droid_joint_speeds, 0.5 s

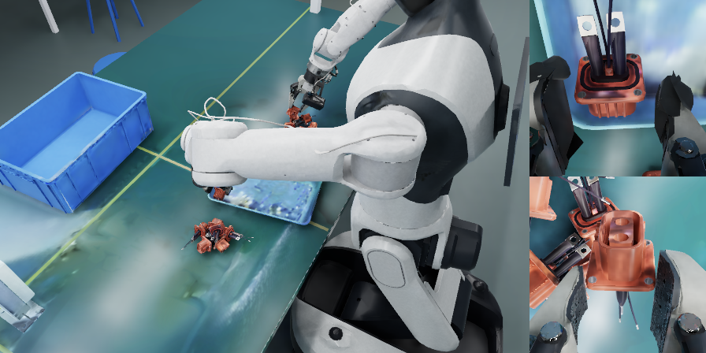R joints 39 -29 -67 -112 -71 -22 7, 386 -260 108, 29 35 -89, 84 35 41, 38. L joints -4 -66 35 -73 15 -28 -34, 450 133 40, 2 -21 -98, -99 -13 1, 45. Camera -48 752 980, 32 -58 -75, -88 -48 0

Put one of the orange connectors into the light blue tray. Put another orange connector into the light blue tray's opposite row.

[-0.25, 0.20, 0.37, 0.01, 1.87, 0.46, 0.75, 0.79, -0.18, 0.13, -0.09, -0.22, -0.10, -0.02, -0.20, 0.63]
